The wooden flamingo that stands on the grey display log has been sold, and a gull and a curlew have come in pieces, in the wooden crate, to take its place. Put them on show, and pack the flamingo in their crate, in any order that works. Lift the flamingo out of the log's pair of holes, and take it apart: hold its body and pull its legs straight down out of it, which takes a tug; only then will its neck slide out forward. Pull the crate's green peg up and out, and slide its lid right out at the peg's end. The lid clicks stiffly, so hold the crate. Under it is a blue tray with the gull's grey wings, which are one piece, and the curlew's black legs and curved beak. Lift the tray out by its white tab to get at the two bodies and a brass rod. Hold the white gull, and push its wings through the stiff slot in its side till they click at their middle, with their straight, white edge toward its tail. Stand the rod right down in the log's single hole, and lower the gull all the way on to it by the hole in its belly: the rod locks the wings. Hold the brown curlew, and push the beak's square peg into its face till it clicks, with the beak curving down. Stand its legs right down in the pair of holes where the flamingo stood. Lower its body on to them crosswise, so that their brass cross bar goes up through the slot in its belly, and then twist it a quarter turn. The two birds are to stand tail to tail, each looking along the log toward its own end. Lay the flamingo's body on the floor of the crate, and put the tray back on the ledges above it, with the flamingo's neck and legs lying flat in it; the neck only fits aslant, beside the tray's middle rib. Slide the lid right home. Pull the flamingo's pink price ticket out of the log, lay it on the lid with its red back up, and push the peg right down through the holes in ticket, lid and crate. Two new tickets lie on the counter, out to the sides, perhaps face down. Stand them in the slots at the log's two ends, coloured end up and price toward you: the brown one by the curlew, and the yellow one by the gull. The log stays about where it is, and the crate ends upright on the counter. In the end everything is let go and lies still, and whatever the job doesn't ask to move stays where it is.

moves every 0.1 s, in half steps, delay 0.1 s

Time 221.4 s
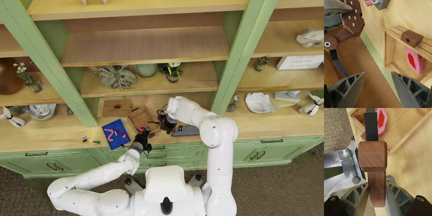C557 R506781391484598509518494598026e549662329 L468778390525544586446580474044e384731286

R510494507503464497490 L429524512474502525500
R508494503503464497490 L427524513474504525500
R511494506504466494490 L421522516476502524500
R509496505503478497490 L444512512485500516500
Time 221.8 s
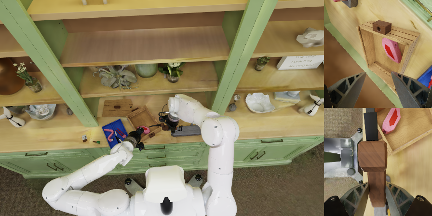C557 R509780392486599507492492599026e551663329 L455784391518564574432563462044e382726285

R508496503503476497490 L445514509484500514500
R513496505502470495490 L436526505476504520500
R509494505503478497490 L446516511483500516500
R509496505503476497490 L450516511485502516500
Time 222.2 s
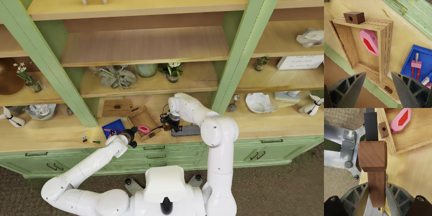C557 R511779393488599506474491596026e550663329 L444788392511576564424548456044e382724287

R511496504502468495490 L443526506478504519500
R511496504503478497490e511504504 L449518508482500515500
R509496505503478497490e512504503 L453518508482502515500
R507496501501470497490 L441528505478504519500
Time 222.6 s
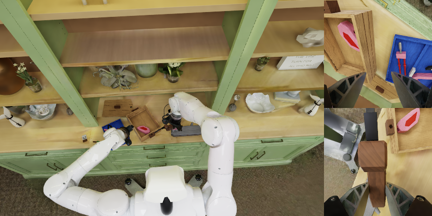C557 R513779395490599506457490590026e551663329 L434792393503584554418533452044e384725291

R503498501501476497490 L450522507482502515500
R506496504503476497490 L454522505482502515500
R511496504502468495490 L443528504476504520500
R508496503503478497490 L458520504484502514500
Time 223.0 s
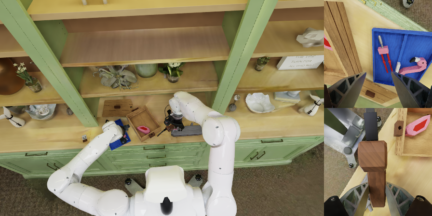C557 R515778395491599505440490579026e552663330 L423797394494591541414516452044e386725296

R509496505503478497490 L469514505489502509500
R512496503502466495490 L463518501486504513500
R516494506504462494490 L464516503487500510500
R514494507504464494490 L477512502490500507500
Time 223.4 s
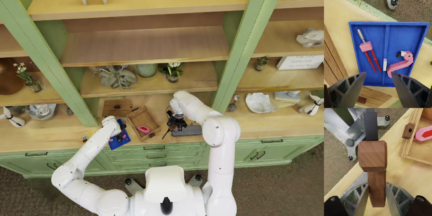C557 R517777396493600506424491564026e552663329 L416800395486594532412504452044e388726301

R515494504502464495490e516502502 L488506499495500504500
R514494507502462495490e521504502 L497504499
R510494507503462497490
R506494504503462497490 L497502499e499484503
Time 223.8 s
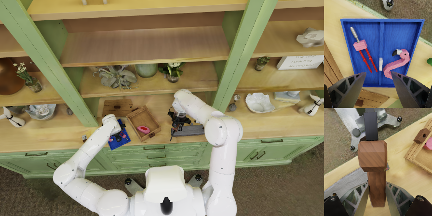C557 R521776397497600506409494542026e554664330 L414801395484594530412500452044e389726303

R510494502502462495490 L497502497e497482503
R510494502503464497490 L493500499
R505494502504478498490 L495502498
R504494500501480497490 L497502499
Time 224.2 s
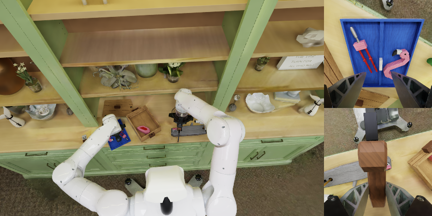C557 R524776399498600508402497518026e556664329 L414801395484594530412500453044e389724303

R504494500500474496490 L499504498
R503496503501480497490e523508503 L499502498
R501498502502482499490e528510503 L499502498e499486503
R500498500502478499490 L497502499e499484503
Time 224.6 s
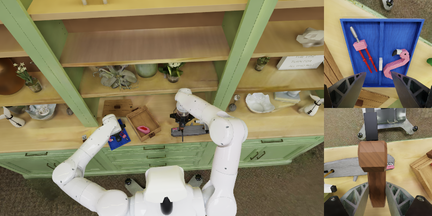C557 R526775400500600509400500503026e559664329 L414801395484594530412500452044e389723303

R498498496500482500490 L495502498
R498500496500488500490 L495502498
L497502497
R497500497 L497502497
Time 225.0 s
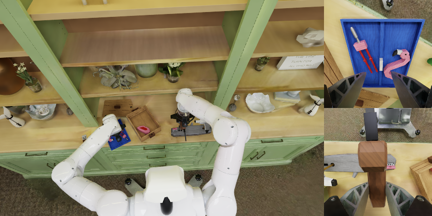C557 R526774400500599510400500493026e562665330 L414801395484594530412500453044e389722304

R497500497 L497502497
hold
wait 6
L496510502500500500474
L494520505498500501474
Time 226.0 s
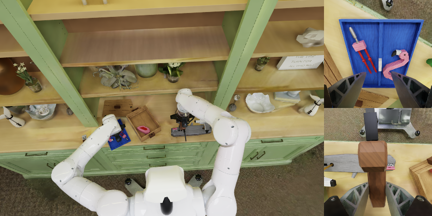C557 R526774400499600510400500492026e562665330 L413801395484594530412500452039e389722304

L489534505498500501485
L491540509
L490544507
L491544509
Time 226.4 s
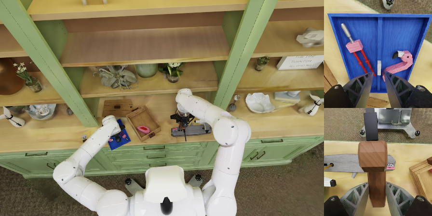C557 R526774399499600510400500492026e562665330 L411807397484594530412500452019e390723304

L494538507
L496530506
L500518504
L501512502
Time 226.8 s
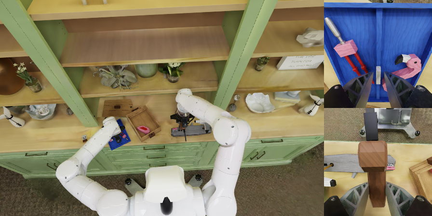C557 R526774399499600510400500492026e562665330 L410814398484594529412500452019e391726306

L500506500497500499481
L500504500497500499481
L500502500500500500493
L500500500500502500494
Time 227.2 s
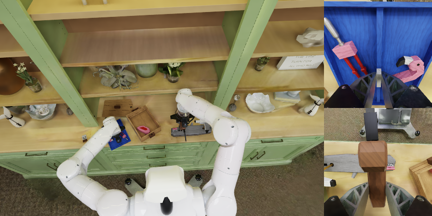C557 R526774399499600510400500492026e562665330 L410815398484595529412500452007e391726306

L500500500500500500493
hold
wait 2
L500492500
L500484500
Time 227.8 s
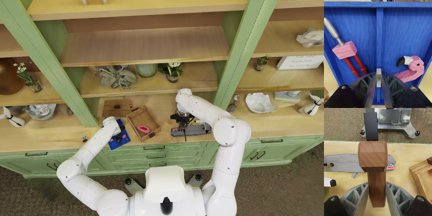C557 R526774399499600510400500492026e562665330 L410815398484595528412500452007e391726306

L501472502
L499462503
L500466504
L500472504
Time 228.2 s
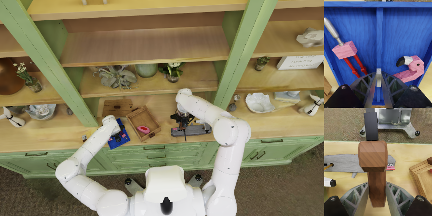C557 R526774399499600510400500492026e562665330 L410810398484595528412500452007e391724306

L499486503
L499492503
L498496501
L498496501
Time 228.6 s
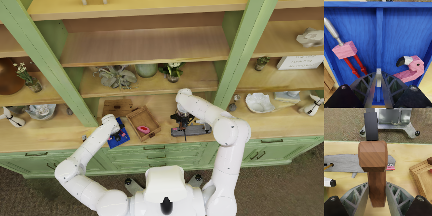C557 R526774399499600510400500492026e562665330 L410808398484595528412500452007e390724306

hold
L501496502
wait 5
L508478503501502502493
L520458504502502505493
